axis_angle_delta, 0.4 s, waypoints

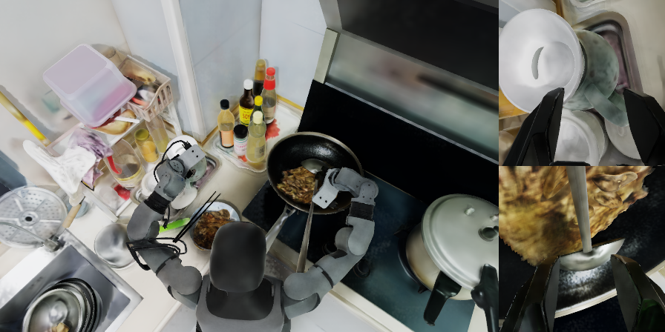R 373 -227 180, 46 18 -87, 37 85 37, 37. L 396 215 168, 62 -9 -78, -60 -69 -40, 47. Camera -115 -16 1017, 53 3 -85, 7 -100 1

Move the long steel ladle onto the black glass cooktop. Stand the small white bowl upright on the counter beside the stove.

right position: 1.1 0.8 -1.5; rotation: -0.75 0.12 0.65 14.6; gripper: 3.5
left position: 1.0 0.0 0.5; rotation: 0.87 0.33 -0.36 7.1; gripper: 4.2
